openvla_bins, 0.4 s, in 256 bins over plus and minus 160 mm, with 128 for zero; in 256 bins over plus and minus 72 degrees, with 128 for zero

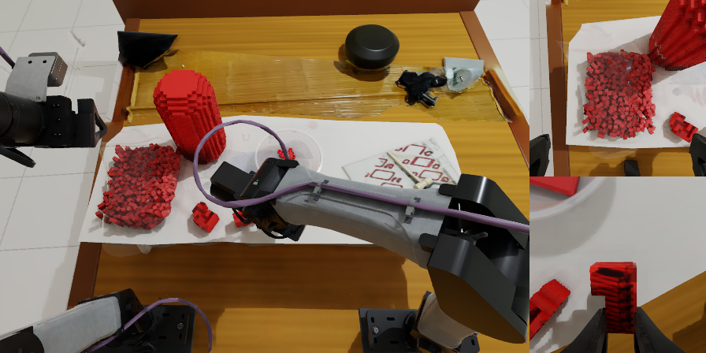R 44 84 641, 20 20 96, 87 41 -27, 16. L -308 -74 488, 3 -3 100, 100 -2 -3, 90. Camera 700, -4 -44 -89

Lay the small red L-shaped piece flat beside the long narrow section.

133 143 157 127 129 128 26 128 128 128 128 128 128 255
